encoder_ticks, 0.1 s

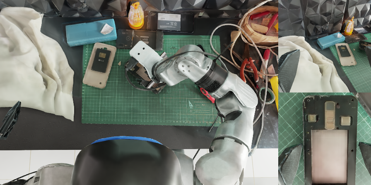R joints -61 -35 44 -4 96 77 -36, 280 -30 33, 27 30 -92, 74 -67 0, 74. L joints 13 44 94 -43 -37 81 -80, 163 287 230, 91 -36 -23, -36 -93 4, 82. Camera 95 -5 679, 18 0 -98, 0 -100 0
1357,1649,2548,2003,3143,2921,1643,74,2201,2551,3118,1553,1627,2964,1143,82

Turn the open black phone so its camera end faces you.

1354,1648,2545,2000,3151,2920,1634,56,2201,2551,3118,1553,1627,2964,1143,82
